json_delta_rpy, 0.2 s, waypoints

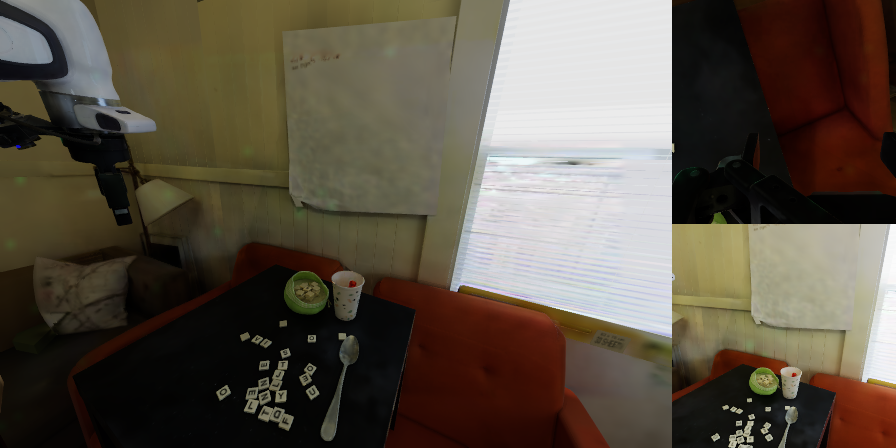R 294 226 284, 8 18 -98, 12 98 19, 88. Camera 203 -380 410, 79 55 -28, 58 -81 5

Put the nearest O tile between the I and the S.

{"arm": {"position": {"x": 9.0, "y": -9.3, "z": -8.1}, "rotation": {"roll": -0.2, "pitch": 0.5, "yaw": -3.5}}}
